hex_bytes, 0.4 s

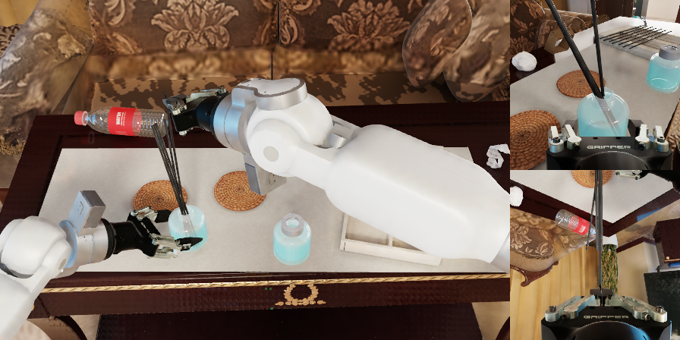R -146 565 687, -60 40 70, -77 -6 -63, 2. L -141 851 666, 71 50 50, 58 0 -82, 68. Camera 886, -2 72 69, 100 2 0

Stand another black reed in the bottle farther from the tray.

8917FF82D800800800FFF800800800800800800706
